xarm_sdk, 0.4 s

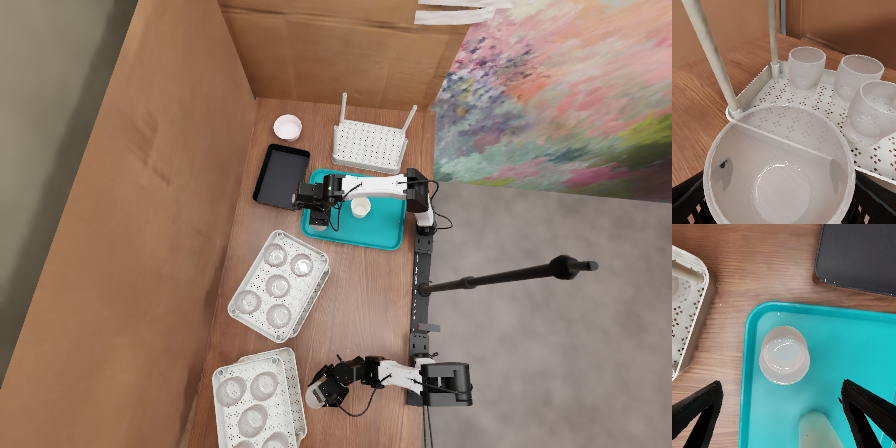R 421 -230 163, 23 1 -97, 6 -100 0, 82. L 342 375 115, 68 60 -43, 66 -75 0, 70. Camera 314 125 1310, 3 -27 -96, -99 -11 0
right.set_servo_cartesian([421.1, -230.0, 163.0, 179.8, -13.5, 3.6])
right.set_gripper_position(772)
left.set_servo_cartesian([342.1, 375.3, 114.6, -179.4, -64.5, 40.8])
left.set_gripper_position(661)

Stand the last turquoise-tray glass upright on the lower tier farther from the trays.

right.set_servo_cartesian([409.4, -233.5, 137.0, 180.3, -9.0, 2.5])
left.set_servo_cartesian([343.9, 382.4, 121.6, -179.8, -65.6, 42.6])
left.set_gripper_position(488)
